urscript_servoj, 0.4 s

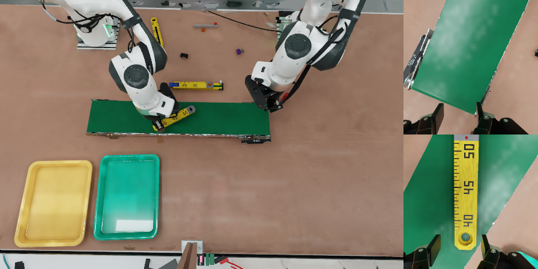R joints 42 24 -6 -111 2 136 -85, 506 -159 106, 0 1 -100, 87 50 1, 60. L joints -46 2 17 -134 -1 136 37, 440 274 163, 0 0 -100, -91 -41 0, 49. Camera 865 19 1036, -32 1 -95, -1 100 1
servoj([0.7247, 0.4260, -0.1084, -1.9320, 0.0267, 2.3725, -1.4801]) # right
rq_move(83) # right
servoj([-0.8059, 0.0292, 0.2959, -2.3404, -0.0193, 2.3722, 0.6442]) # left
rq_move(114) # left

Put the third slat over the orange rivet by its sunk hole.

servoj([0.7203, 0.4708, -0.1052, -1.9098, 0.0348, 2.3921, -1.4846]) # right
rq_move(82) # right
servoj([-0.8059, 0.0292, 0.2959, -2.3404, -0.0193, 2.3744, 0.6442]) # left
rq_move(113) # left
